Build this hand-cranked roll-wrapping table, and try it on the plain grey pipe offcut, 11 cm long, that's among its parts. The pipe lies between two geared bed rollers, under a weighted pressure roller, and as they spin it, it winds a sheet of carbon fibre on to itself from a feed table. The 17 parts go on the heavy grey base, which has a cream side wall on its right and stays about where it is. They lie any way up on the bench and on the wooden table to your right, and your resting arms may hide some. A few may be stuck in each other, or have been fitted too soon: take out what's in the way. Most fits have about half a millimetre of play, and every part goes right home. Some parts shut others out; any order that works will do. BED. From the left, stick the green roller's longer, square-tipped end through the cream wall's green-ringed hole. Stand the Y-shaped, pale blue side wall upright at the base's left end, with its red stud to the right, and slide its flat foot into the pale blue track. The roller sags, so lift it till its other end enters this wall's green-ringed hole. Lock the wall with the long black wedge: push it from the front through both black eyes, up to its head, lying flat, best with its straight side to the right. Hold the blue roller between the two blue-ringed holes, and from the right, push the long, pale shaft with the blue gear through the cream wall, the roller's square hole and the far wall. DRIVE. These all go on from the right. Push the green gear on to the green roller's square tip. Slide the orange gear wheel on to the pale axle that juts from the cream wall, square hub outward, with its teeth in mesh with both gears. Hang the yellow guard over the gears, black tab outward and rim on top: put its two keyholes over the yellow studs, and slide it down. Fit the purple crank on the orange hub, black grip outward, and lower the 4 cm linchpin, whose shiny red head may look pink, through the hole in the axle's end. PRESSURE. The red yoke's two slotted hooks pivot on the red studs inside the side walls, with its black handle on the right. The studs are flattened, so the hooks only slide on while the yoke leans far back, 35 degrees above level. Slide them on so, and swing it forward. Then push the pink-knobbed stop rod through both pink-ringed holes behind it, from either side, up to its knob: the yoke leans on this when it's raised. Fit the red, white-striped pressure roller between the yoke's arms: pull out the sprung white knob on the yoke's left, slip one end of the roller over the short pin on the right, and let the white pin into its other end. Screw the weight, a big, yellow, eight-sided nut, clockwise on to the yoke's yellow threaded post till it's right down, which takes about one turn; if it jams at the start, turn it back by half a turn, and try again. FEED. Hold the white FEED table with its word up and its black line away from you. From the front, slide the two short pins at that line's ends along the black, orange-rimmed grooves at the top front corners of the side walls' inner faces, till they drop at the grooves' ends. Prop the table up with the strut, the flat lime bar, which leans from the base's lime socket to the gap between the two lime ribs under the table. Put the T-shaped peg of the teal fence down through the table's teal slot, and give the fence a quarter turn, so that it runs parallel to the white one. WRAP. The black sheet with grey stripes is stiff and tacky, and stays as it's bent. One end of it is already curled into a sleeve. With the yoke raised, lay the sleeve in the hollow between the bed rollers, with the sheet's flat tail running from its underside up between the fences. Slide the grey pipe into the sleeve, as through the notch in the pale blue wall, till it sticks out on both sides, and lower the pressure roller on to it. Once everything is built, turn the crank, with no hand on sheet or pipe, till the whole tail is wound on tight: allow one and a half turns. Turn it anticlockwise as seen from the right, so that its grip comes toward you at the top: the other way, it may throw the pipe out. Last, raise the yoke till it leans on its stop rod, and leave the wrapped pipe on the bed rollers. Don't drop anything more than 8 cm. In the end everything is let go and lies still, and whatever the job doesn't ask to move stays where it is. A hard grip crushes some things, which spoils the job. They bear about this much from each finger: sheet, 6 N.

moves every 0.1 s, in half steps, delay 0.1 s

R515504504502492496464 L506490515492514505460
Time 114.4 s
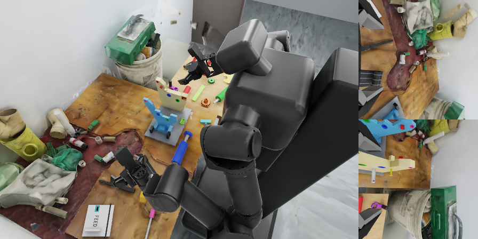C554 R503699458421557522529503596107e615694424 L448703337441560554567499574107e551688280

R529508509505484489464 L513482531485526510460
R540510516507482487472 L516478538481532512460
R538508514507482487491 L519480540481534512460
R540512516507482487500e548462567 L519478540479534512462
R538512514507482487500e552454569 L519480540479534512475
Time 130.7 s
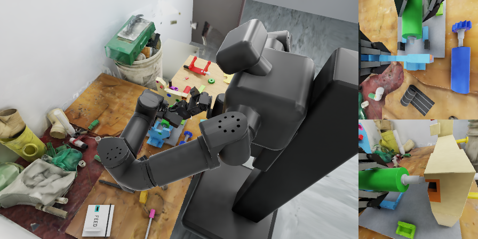C554 R489727414421561503559577477044e616694425 L468721394477597509464499407012e468646308

R508504513e503496526
R506502513e501496530
R503500512
R503500506
hold
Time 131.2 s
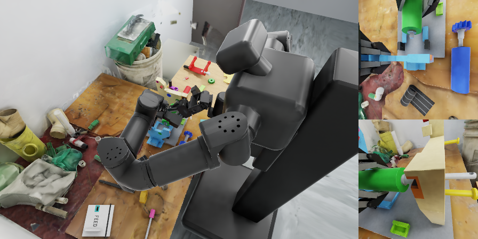C554 R490727416421561503559577477044e616693429 L468721394477597509464499407012e468646308

hold
hold
R503500508
R505500511
R506500513
R505502509
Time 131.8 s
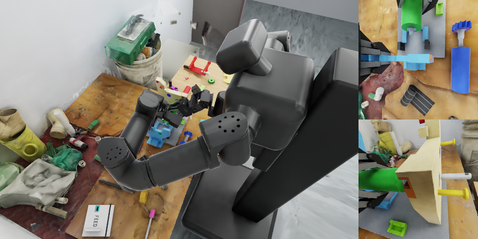C554 R491727418421562504559577476044e617693430 L468721394477597509464499407012e468646308

R503500510
R503500510
R503500506
hold
hold
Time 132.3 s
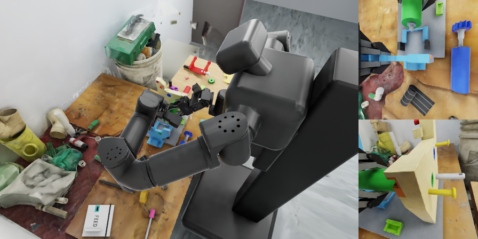C554 R492727420421562504559577476044e618692432 L468721394477597509464499407012e468646308

hold
R503500508
R506500515
R506500517
R506500515
R506500513
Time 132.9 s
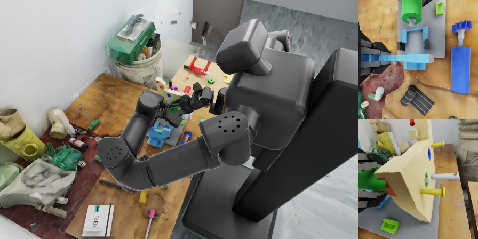C554 R493727423421562503559577477044e619691433 L468721394477597509464499407012e468646308

R505500511
R503500508
R503500506
R503500506
R503500506
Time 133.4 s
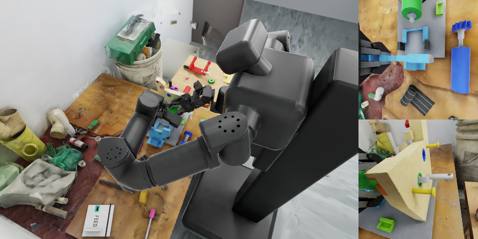C554 R494727425421562504559577477044e620690435 L468721394477597509464499407012e468646308

hold
hold
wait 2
L503502510
L506502515
L508504517
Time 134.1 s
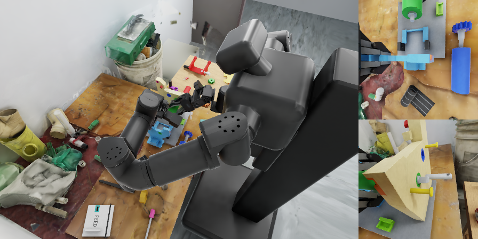C554 R494727425421562503559577477044e620690435 L469721395476597509464500407012e468646309

L506504513502500500490
L506504513
L503502508
L505502508
L503502508
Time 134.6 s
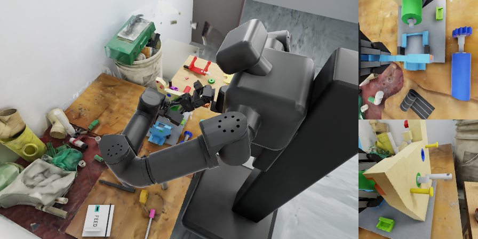C554 R494727425421562503559577477044e620690435 L470721397476597510464501407012e468647311

L505502509
L503502510
L503502508
L502500504
hold
